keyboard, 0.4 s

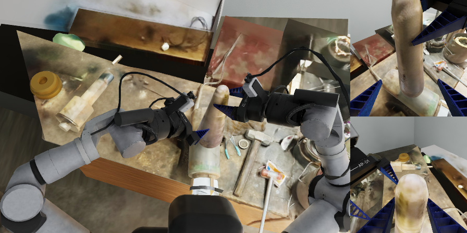R 147 698 434, -83 35 44, 47 0 88, 53. L 82 750 395, 77 47 43, 48 0 -88, 103. Camera 1139, 1 88 47, 100 -1 0

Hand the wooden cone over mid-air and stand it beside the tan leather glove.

R> f2 x41 L> d8 r1 w4
